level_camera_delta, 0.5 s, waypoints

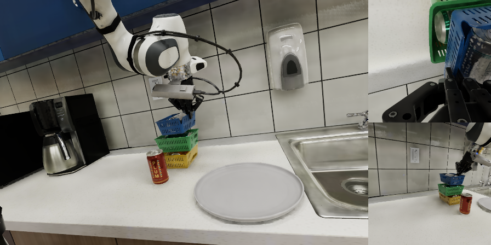R -1 105 727, 2 87 50, -90 -20 39, 7. Camera 287, -3 17 98, 98 20 0

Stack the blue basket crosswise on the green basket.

R490494491501497501493
